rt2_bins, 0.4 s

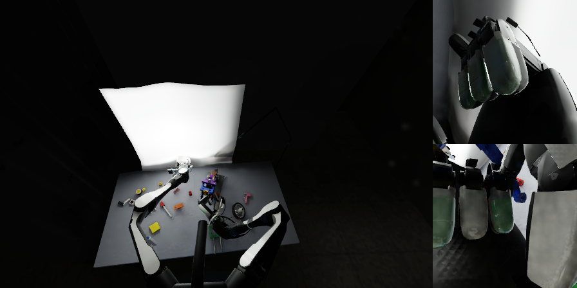R 392 -37 160, 78 -21 -58, -29 -96 -3, 5, tips 44 85 61, 47 57 69, 19 76 -1, 32 72 -13, 47 73 -29. L 602 171 89, 4 -5 -100, 99 16 3, 39, tips 14 -103 67, 19 -41 74, 9 -76 -4, 27 -74 -14, 44 -77 -30. Camera -43 -41 1200, 63 -2 -78, -2 -100 1

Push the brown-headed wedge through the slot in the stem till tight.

0 128 128 128 128 128 128 255 128 128 128 128 128 128 128 128 128 128 128 128 128 128 128 122 137 103 134 134 149 157 128 128 128 128 128 128 128 128 128 128 128 128 128 128 128
